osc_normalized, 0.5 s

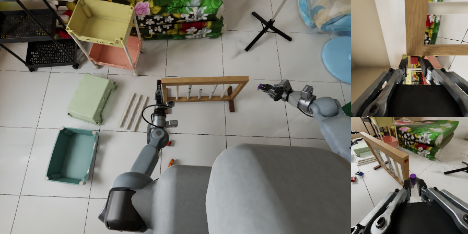R 530 -312 288, 56 63 -54, 77 -64 4, 15. L 515 224 291, 100 9 0, 0 0 -100, 29. Camera 75 114 1201, 28 1 -96, 6 -100 0

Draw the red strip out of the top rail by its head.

[-0.132, -0.217, -0.281, -0.362, 0.153, 0.152, 0.83, 0.007, 0.003, 0.002, -0.001, 0.004, 0.006, 0.81]
